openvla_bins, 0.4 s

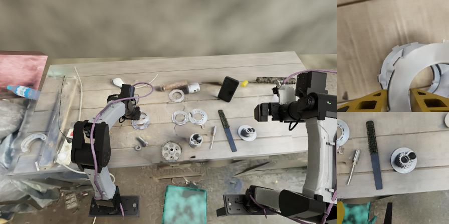R 384 8 682, 1 9 100, 100 -1 -1, 94. L -181 19 970, 4 21 98, 100 7 -6, 19. Camera 898, -1 -53 -85

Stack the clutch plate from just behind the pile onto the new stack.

128 128 128 128 128 128 255 124 141 143 128 127 126 0
